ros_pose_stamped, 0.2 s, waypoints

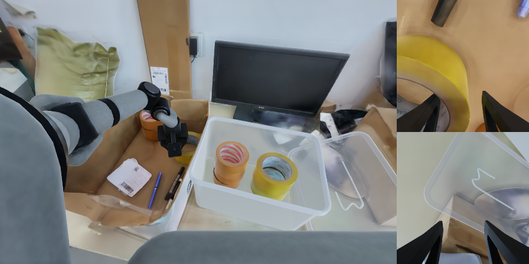R 266 -392 287, 0 0 -100, 89 46 0, 44. L 536 149 53, -1 1 -100, -17 99 1, 44. Base. Camera 64 58 620, 70 0 -72, 0 -100 0
right_pose: {position: {x: 0.2663, y: -0.3923, z: 0.2870}, orientation: {x: 0.518, y: 0.856, z: 0.000, w: 0.002}}
right_gripper: {position: 0.0442}
left_pose: {position: {x: 0.5360, y: 0.1485, z: 0.0528}, orientation: {x: 0.085, y: -0.996, z: -0.004, w: 0.002}}
left_gripper: {position: 0.0443}
base: {forward: 0.0000, left: 0.0000, turn_left: 0.000}

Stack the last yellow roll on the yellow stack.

right_pose: {position: {x: 0.2662, y: -0.3923, z: 0.2869}, orientation: {x: 0.518, y: 0.855, z: -0.001, w: 0.001}}
right_gripper: {position: 0.0454}
left_pose: {position: {x: 0.5379, y: 0.1464, z: 0.0511}, orientation: {x: 0.087, y: -0.996, z: 0.000, w: 0.001}}
left_gripper: {position: 0.0294}
